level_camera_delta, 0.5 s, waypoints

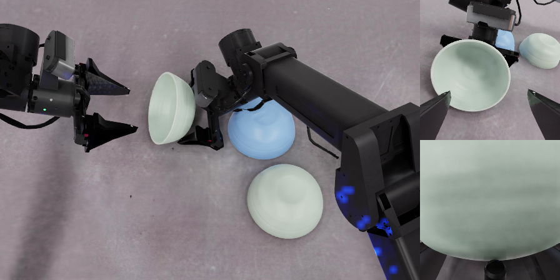R -56 590 371, -78 62 -9, -9 2 100, 88. L -141 485 330, 85 50 15, 27 -17 -95, 89. Camera 604, 0 87 49, 100 0 0

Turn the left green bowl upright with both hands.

R500500500500500500501 L518503477496484495500
